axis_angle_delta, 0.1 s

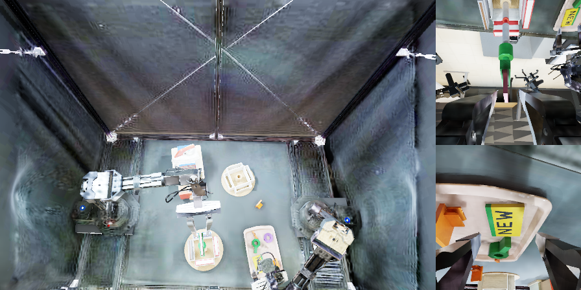R -231 -208 45, 54 17 -82, -30 95 0, 61. L -117 51 334, -72 -10 -69, 13 -99 1, 28. Camera -224 9 1256, 44 -1 -90, 1 -100 2

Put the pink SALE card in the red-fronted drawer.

right position: 0.0 0.0 0.0
left position: -0.4 0.2 -0.7; rotation: 0.59 -0.71 -0.37 0.3
